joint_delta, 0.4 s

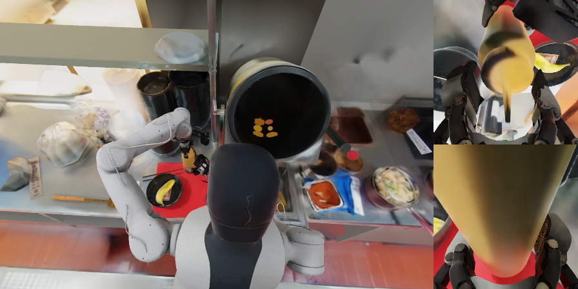R joints -56 -99 52 -54 -88 -29 -7, 472 225 221, 40 91 -7, 91 -40 0, 79. L joints -32 -51 29 -86 -7 -43 -71, 463 224 360, 1 0 -100, -99 -11 -1, 66. Camera -116 37 1331, 54 3 -84, 7 -100 1

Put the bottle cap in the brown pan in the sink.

R500500499501499502495483 L491496514499437654476483
